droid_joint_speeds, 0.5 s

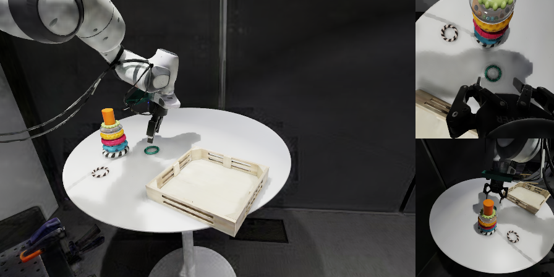R joints 13 49 11 -85 8 127 64, 623 299 65, -18 20 -96, 75 67 -1, 88. Camera 184 -484 528, 61 64 -48, 72 -69 -1

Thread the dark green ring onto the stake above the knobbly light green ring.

[0.03, 0.13, 0.00, 0.01, 0.00, 0.12, 0.00, 0.00]
